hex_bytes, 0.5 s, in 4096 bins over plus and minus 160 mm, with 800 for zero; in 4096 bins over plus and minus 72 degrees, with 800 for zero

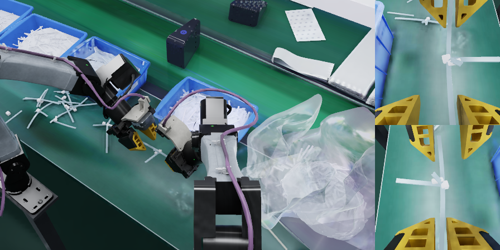R -34 813 576, -54 76 37, 58 2 81, 7. L -102 829 638, 63 66 -40, -56 2 -83, 32. Camera 932, 0 77 64, 100 0 0

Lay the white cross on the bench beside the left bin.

8017FA7F9800800800F667FE807804800800800CA6
